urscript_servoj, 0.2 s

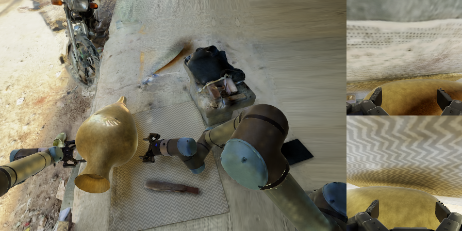R joints 128 -45 104 -209 -74 -20, 476 164 84, 47 72 -50, -88 45 -17, 88. L joints 101 -53 102 -120 -151 119, 567 479 60, 1 -89 -46, 99 -4 9, 87. Camera -9 -1 925, 60 -4 -80, -25 -96 -14
servoj([2.2357, -0.7807, 1.8188, -3.6413, -1.2989, -0.3574]) # right
rq_move(0) # right
servoj([1.7541, -0.9263, 1.7861, -2.0900, -2.6383, 2.0749]) # left
rq_move(2) # left

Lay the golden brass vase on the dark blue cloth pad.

servoj([2.2433, -0.7513, 1.7894, -3.6446, -1.3048, -0.3523]) # right
servoj([1.7305, -0.9242, 1.8140, -2.1557, -2.6457, 2.0297]) # left
